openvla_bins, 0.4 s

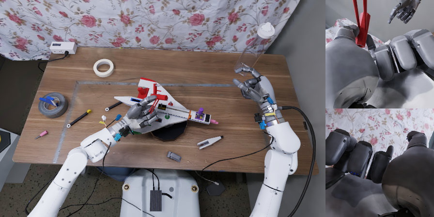R 272 -116 715, -93 -36 10, -36 78 -52, 35, tips -41 -145 233, -37 -189 235, -13 -144 135, 8 -147 132, 28 -154 129. L -20 -42 684, 73 -35 -59, 58 -13 80, 15, tips -56 153 223, -57 177 223, -25 147 126, -5 154 128, 13 161 121. Camera 947, 1 -43 -90

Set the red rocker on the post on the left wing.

58 153 74 192 164 63 102 128 128 128 128 128 128 128 128 128 128 128 128 128 128 128 127 139 86 100 190 185 0 128 128 128 128 128 128 128 128 128 128 128 128 128 128 128
